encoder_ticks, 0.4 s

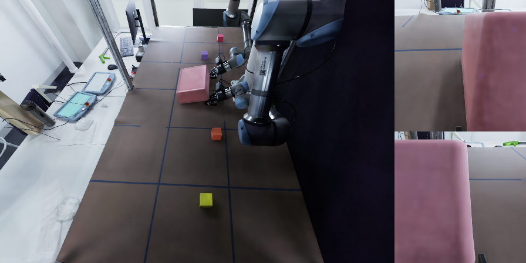R joints -2 -72 97 -73 32 91, 332 -150 27, 83 1 -56, 1 -100 0, 22. L joints 1 -109 -96 -115 -33 -84, 341 164 28, 82 -4 -56, -5 -100 -1, 21. Camera 380 1057 921, 2 -57 -82, -100 -4 0
2030,1234,3156,1212,2416,3085,22,2055,812,954,745,1675,1087,21

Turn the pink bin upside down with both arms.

2014,1203,3273,1124,2579,3097,22,2068,846,828,866,1516,1056,26
